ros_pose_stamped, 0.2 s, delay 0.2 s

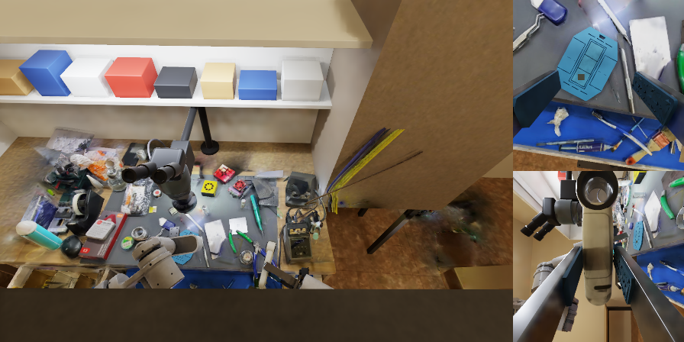R 256 -33 178, 51 86 0, 1 -1 -100, 31. L 357 247 83, 36 5 -93, 16 -99 1, 77. Base. Camera 60 1 882, 61 0 -79, 0 -100 0
right_pose: {position: {x: 0.2560, y: -0.0326, z: 0.1779}, orientation: {x: -0.684, y: 0.183, z: -0.188, w: 0.681}}
right_gripper: {position: 0.0308}
left_pose: {position: {x: 0.3565, y: 0.2467, z: 0.0833}, orientation: {x: -0.979, y: -0.078, z: -0.187, w: 0.011}}
left_gripper: {position: 0.0774}
base: {forward: 0.0000, left: 0.0000, turn_left: 0.000}

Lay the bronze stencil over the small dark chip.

right_pose: {position: {x: 0.2557, y: -0.0324, z: 0.1778}, orientation: {x: -0.684, y: 0.183, z: -0.188, w: 0.681}}
right_gripper: {position: 0.0000}
left_pose: {position: {x: 0.3566, y: 0.2467, z: 0.0834}, orientation: {x: -0.979, y: -0.078, z: -0.187, w: 0.011}}
left_gripper: {position: 0.0783}
base: {forward: -0.0005, left: -0.0199, turn_left: 0.000}
